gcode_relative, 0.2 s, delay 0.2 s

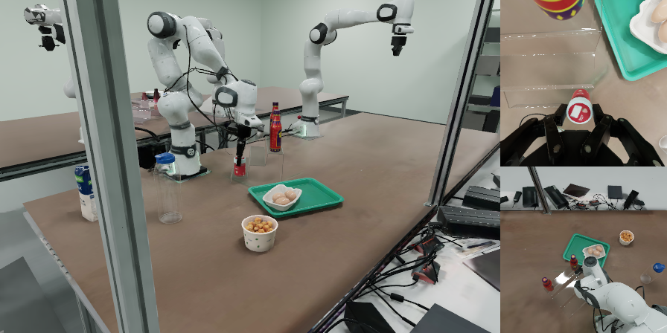R 250 132 96, -8 -7 -99, 67 -75 0, 54. Camera 1285 -834 614, -66 66 -36, 71 71 1

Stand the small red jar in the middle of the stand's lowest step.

G91 G1 X0.0 Y0.0 Z0.0 A0.0 B0.0 C0.0 S13.7
